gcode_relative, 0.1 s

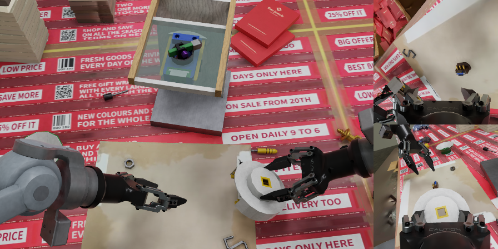R 417 -161 99, 8 81 -58, 93 -27 -25, 68. L 420 25 89, 14 -70 -70, 62 61 -49, 85. Camera 126 24 840, 51 -6 -86, -11 -99 0

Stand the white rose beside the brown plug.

T1 G91 G1 X1.3 Y12.3 Z4.1 A3.5 B2.8 C-3.1 S48.8
T2 G91 G1 X-1.2 Y-0.3 Z3.4 A-4.5 B-0.3 C-2.9 S85.9
